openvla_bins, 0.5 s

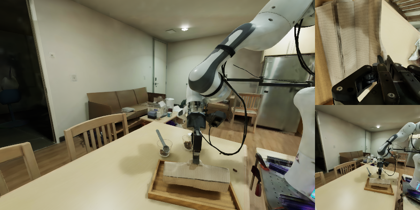R 139 200 445, -13 91 -40, -16 -42 -89, 9. Camera 437, 1 -97 -23

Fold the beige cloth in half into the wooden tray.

125 137 118 128 128 128 1
